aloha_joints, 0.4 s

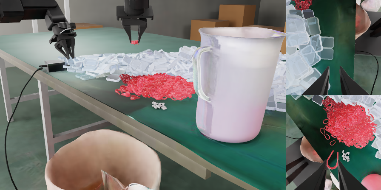R joints -84 30 101 -119 -84 -36 57, 383 -26 207, 24 31 -92, 81 -58 1, 21. L joints 28 -57 -22 71 14 -88 -12, 366 390 87, 6 -55 -83, -100 -10 0, 19. Camera -161 -726 337, 60 73 -33, 77 -63 1
[0.485, -0.987, -0.390, 1.232, 0.252, -1.543, -0.202, 0.19, -1.464, 0.520, 1.755, -2.079, -1.470, -0.629, 0.987, 0.21]

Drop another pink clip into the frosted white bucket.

[0.485, -0.987, -0.390, 1.232, 0.252, -1.543, -0.202, 0.19, -1.608, 0.762, 1.714, -2.039, -1.546, -0.253, 1.094, 0.15]
